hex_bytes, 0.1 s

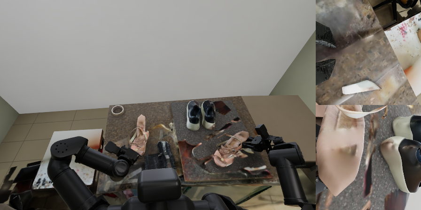R 514 951 523, -44 72 54, 78 1 63, 34. L -241 990 383, -35 93 15, 41 1 91, 25. Camera 1009, -1 75 66, 100 1 0

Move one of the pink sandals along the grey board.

8537C77E77BA7FD841FFF8778087B17FC7F1821992
